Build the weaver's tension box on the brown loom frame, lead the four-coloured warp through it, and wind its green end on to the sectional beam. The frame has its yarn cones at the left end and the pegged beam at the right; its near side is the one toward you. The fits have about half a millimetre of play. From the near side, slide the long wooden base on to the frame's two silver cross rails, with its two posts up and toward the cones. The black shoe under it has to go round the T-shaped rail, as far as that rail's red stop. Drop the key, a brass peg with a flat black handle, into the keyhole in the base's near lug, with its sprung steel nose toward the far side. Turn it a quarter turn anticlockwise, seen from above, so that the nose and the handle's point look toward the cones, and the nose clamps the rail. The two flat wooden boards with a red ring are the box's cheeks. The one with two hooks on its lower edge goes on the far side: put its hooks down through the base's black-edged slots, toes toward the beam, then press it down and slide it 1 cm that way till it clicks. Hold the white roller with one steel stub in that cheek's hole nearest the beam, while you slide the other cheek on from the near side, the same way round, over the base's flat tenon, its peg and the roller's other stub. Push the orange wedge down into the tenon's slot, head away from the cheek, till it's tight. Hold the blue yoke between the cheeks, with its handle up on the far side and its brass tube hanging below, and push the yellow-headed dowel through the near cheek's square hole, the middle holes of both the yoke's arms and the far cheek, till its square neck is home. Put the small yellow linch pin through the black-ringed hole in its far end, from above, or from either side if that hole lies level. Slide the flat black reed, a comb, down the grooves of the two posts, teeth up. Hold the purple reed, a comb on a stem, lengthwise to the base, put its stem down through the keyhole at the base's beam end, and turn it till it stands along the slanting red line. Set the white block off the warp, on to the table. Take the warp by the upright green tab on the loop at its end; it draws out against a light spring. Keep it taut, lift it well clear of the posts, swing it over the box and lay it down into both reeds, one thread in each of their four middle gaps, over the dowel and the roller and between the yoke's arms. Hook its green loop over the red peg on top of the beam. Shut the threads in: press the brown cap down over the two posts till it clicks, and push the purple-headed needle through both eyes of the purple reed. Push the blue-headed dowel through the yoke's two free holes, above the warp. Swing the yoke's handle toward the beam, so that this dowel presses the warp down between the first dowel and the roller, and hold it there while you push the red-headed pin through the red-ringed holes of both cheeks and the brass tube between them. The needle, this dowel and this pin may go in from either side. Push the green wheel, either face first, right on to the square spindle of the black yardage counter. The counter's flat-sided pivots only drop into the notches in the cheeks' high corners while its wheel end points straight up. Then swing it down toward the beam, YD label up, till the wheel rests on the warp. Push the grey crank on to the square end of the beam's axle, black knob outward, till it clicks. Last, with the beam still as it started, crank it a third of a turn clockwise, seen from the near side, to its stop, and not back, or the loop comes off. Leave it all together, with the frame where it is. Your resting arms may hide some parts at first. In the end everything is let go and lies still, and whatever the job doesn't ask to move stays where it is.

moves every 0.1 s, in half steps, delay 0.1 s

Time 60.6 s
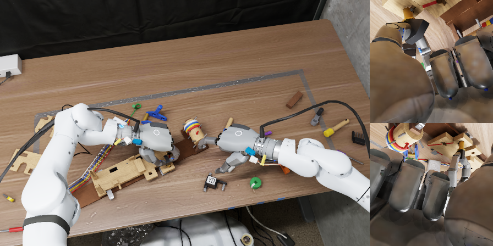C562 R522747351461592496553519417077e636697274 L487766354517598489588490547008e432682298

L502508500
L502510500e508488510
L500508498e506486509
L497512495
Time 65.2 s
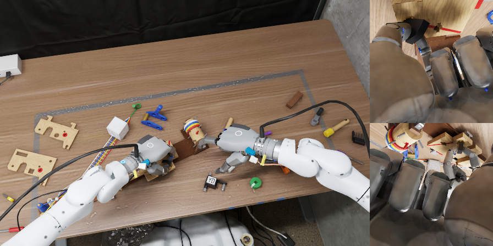C562 R522747351461592496553519417077e636697274 L488771355520598506523489597008e405692256

L498504498498462500495
L496504497500462500495
L496504497500462500495
L498504498498462500495
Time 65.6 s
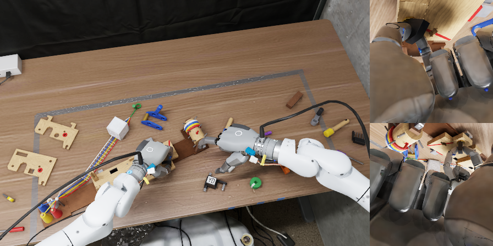C562 R522747351461592496553519417077e636697274 L488771355518598512497489599008e407697251

L498504498498460500495
L498504498498460500495
L498506498498462500495
L498506498498462500495
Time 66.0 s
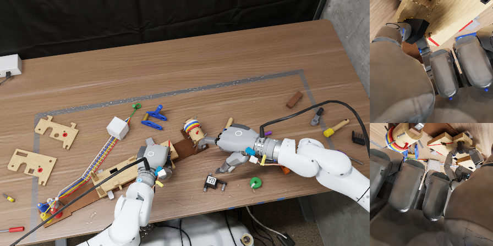C562 R522747351461592496553519417077e636697274 L488771355514598516470489595008e414706251

L498506498498462500495
L498506498498462500495
L498506498498478500495
L498506498498492500495e517514495
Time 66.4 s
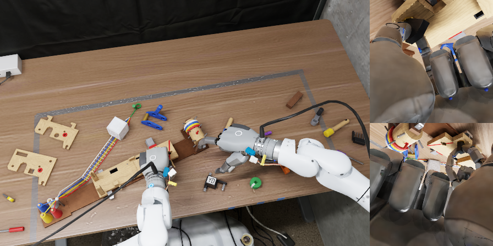C562 R522747351461592496553519417077e636697274 L488771355511598519449489585008e423714254

L496506499e506506491
L496506499
L496504499
L496506499
